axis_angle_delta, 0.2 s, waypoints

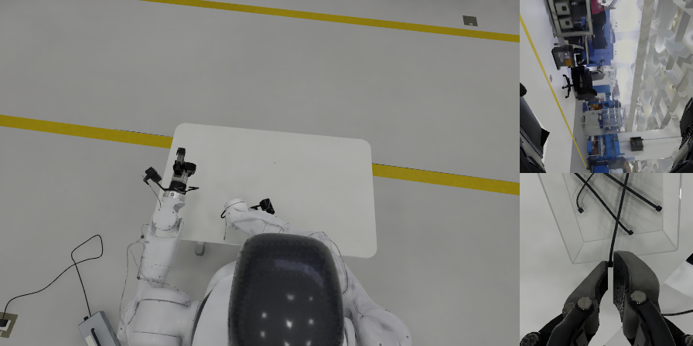R 389 94 54, 16 -15 -98, -88 -48 -7, 4. L 535 338 361, 99 -6 10, -10 -1 100, 120. Camera 26 37 1359, 42 3 -91, 10 -99 2

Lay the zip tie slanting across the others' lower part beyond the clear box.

right position: 0.0 0.0 0.0; gripper: 0.0
